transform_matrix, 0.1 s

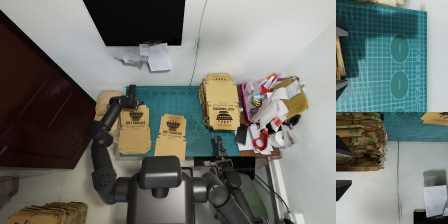R 276 -359 177, 99 12 3, -3 1 100, 38. L 597 225 41, 34 1 -94, 1 -100 -1, 69. Camera 65 -36 1237, 36 1 -93, 0 -100 -1
right matrix: -0.123 -0.027 0.992 0.276 0.992 0.009 0.123 -0.359 -0.012 1.000 0.026 0.177; gripper: 0.038
left matrix: 0.939 0.007 0.345 0.597 0.004 -1.000 0.008 0.225 0.345 -0.006 -0.939 0.041; gripper: 0.069

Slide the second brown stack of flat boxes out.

right matrix: -0.208 -0.016 0.978 0.262 0.978 0.000 0.208 -0.326 -0.003 1.000 0.016 0.166; gripper: 0.043
left matrix: 0.951 0.006 0.310 0.574 0.005 -1.000 0.004 0.227 0.310 -0.002 -0.951 0.037; gripper: 0.070
